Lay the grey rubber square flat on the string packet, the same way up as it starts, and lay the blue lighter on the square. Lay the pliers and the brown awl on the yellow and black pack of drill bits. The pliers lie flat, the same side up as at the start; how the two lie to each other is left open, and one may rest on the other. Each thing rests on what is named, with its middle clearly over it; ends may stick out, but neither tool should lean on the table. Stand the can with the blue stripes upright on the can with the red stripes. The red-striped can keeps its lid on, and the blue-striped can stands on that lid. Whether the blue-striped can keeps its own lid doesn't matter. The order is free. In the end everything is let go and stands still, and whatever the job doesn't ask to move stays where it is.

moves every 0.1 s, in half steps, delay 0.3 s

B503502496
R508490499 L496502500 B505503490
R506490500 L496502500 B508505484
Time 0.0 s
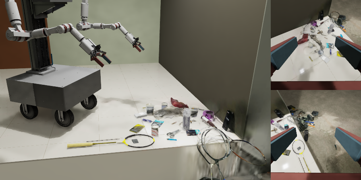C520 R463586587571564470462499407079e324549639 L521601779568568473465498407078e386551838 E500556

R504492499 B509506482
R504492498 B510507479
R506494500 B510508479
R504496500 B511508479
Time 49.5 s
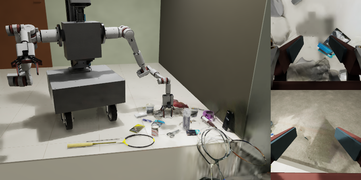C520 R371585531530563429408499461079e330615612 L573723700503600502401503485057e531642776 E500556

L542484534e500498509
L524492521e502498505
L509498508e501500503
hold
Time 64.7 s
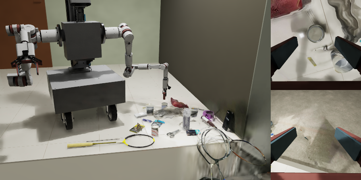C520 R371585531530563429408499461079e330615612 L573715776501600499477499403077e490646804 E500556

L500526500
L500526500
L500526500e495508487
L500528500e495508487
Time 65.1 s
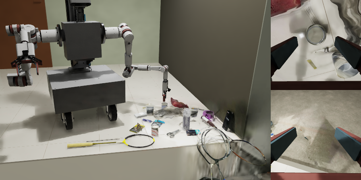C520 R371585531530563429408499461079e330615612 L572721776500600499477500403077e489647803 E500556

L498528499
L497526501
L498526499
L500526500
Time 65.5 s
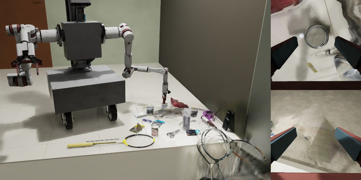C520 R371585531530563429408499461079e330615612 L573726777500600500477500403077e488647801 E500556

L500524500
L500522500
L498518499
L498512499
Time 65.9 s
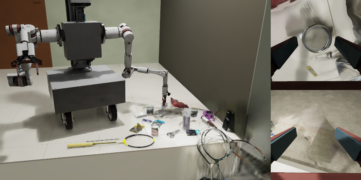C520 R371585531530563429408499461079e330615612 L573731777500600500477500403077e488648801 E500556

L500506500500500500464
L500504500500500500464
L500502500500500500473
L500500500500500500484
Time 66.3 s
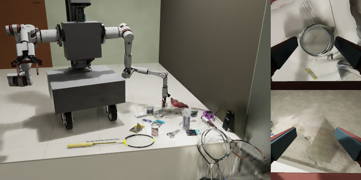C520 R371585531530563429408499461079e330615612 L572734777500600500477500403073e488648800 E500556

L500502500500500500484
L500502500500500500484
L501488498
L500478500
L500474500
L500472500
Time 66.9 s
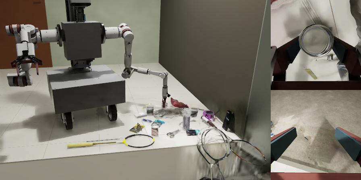C520 R371585531530563429408499461079e330615612 L572734777500600500477500403058e488648800 E500556

L501472498
L503472499
L502472501
L502472501
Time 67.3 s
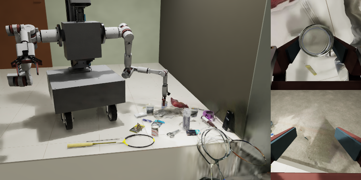C520 R371585531530563429408499461079e330615612 L572729776500600499477499403058e488648801 E500556

L502472501
L502472501
L502474501
L503474499
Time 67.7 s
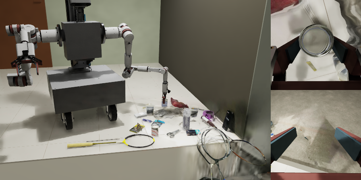C520 R371585531530563429408499461079e330615612 L572723776500600499477499403058e488647801 E500556

L500472500
L500478500
L502478501e502506490
L502474501e504506486
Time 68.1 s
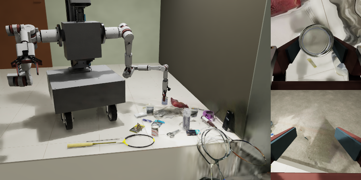C520 R371585531530563429408499461079e330615612 L572717776500600499477499403058e489647802 E500556

L503472497
L501472498
L502472501
L502472501
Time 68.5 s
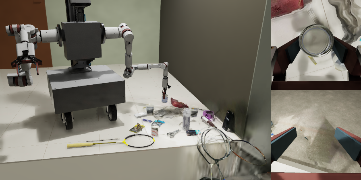C520 R371585531530563429408499461079e330615612 L572712777500600500477500403058e490647801 E500556

L502480501
L503480499e504506486
L500474500e505508483
L501472498
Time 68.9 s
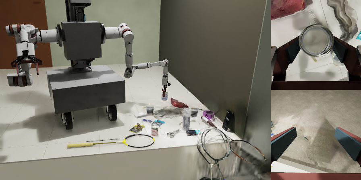C520 R371585531530563429408499461079e330615612 L572706777500600500477500403058e491647801 E500556

L503472499
L503472499
L503474499
L502474501e510506482
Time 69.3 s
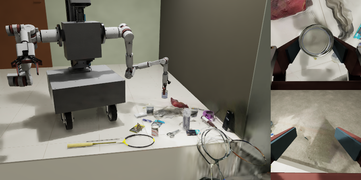C520 R371585531530563429408499461079e330615612 L572701777500600500477500403058e492648799 E500556

L502484501e505506483
L502496496
hold
hold
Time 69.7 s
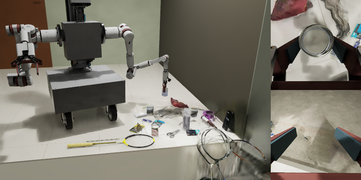C520 R371585531530563429408499461079e330615612 L572696777500600500477500403058e494648798 E500556

hold
L501500492e504502500
L504504471499506502490e511502494
L505510439497514503490e520504485
L505512408495520502490e528506475
L502512385495524502490e535506469
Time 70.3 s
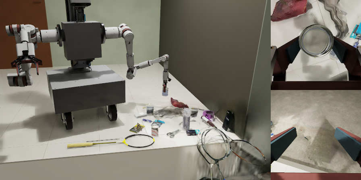C520 R371585531530563429408499461079e330615612 L572695775500600500476500403058e496648797 E500556

L497512366494528504490e545504463
L491508350494532504490e550504456
L483504342495536502490e555502450
L474500338495540502490e555498448
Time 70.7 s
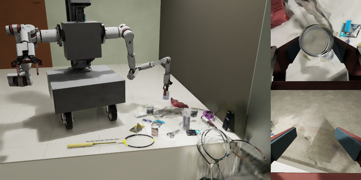C520 R371585531530563429408499461079e330615612 L572698754497600496461495408058e502649791 E500556

L464494341496540500490e559496445
L457490348496540498490e557492444
L448490360499540497490e558490442
L443488375502540496490e556486441
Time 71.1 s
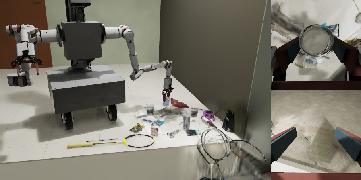C520 R371585531530563429408499461079e330615612 L568698721494600494438491422058e513649781 E500556

L443488390502538496490e552484444
L443490405502536494490e546482448
L446492424503532493490e542482453
L452492440502528494490e537482459
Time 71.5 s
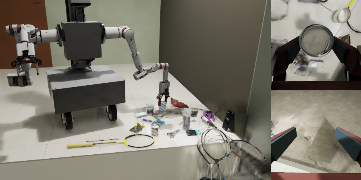C520 R371585531530563429408499461079e330615612 L556696693494600495418492443058e524646770 E500556

L459494454502526494490e531484463
L467496466502520494490e524486469
L477498477504514495490e518488477
L488500488503508497490e511494485
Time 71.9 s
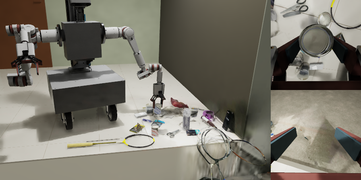C520 R371585531530563429408499461079e330615612 L545694678497600498407497463058e533643760 E500556

L496500494e504498495
hold
hold
hold
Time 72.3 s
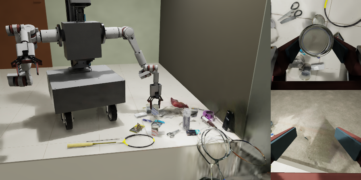C520 R371585531530563429408499461079e330615612 L541694673500600500404500471058e536641756 E500556

hold
L501510494
L499520487
L498516490
L498516490
L499520487
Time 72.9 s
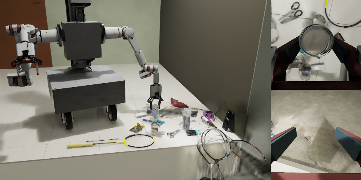C520 R371585531530563429408499461079e330615612 L541695673500600501404500471058e536640755 E500556

L500514491
L500514491
L499522487
L499524487
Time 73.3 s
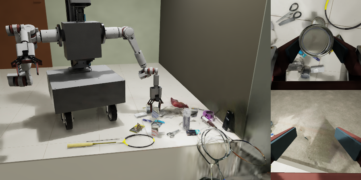C520 R371585531530563429408499461079e330615612 L541699671500600501404500471058e535641754 E500556

L499524487
L498524488
L498524488
L498524488
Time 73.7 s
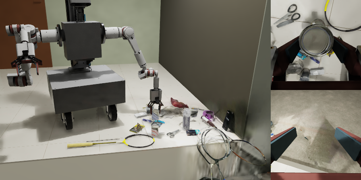C520 R371585531530563429408499461079e330615612 L541703668500600501404500471058e535641752 E500556

L500524491
L499524493
L498524495
L499526497
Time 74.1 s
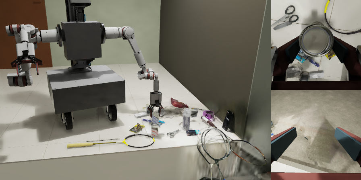C520 R371585531530563429408499461079e330615612 L541708666500600501404500471058e533642751 E500556

L500526500
L500522500
L500520500
L499516502
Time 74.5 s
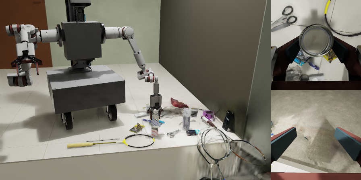C520 R371585531530563429408499461079e330615612 L541712664500600500404500471058e533642750 E500556

L499512502
L500506500498500499521
L500504500498500499521
L499502502500500500517
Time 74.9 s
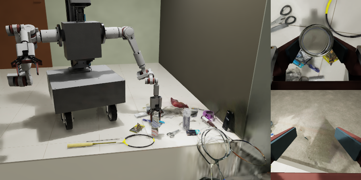C520 R371585531530563429408499461079e330615612 L541716664500600500404500471058e532642750 E500556

hold
hold
hold
hold
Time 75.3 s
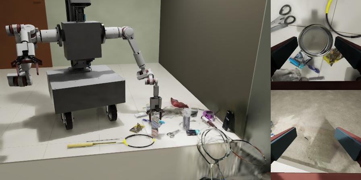C520 R371585531530563429408499461079e330615612 L541717664501600500404501471077e532643751 E500556

L500490500
L500478500
L501472498
L501478498
L501478498
L500474500
